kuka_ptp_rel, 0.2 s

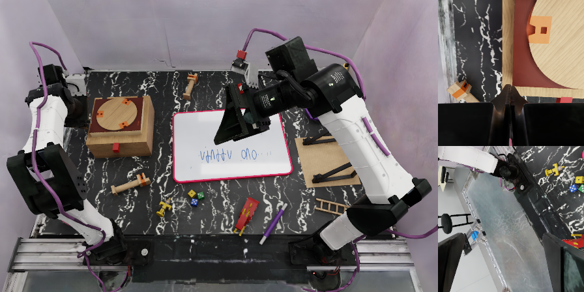R joints 37 89 114 -73 -45 21, 178 -12 389, -2 84 -54, 54 -44 -71, 91. L joints 20 97 83 -47 4 15, 368 436 156, 47 9 -88, 9 -99 -6, 0. Camera -168 12 930, 51 -1 -86, 0 -100 1

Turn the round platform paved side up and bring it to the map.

R: GRIP(91.1)
L: PTP_REL {A1 -0.32, A2 0.48, A3 -0.03, A4 2.65, A5 -0.18, A6 -2.18}
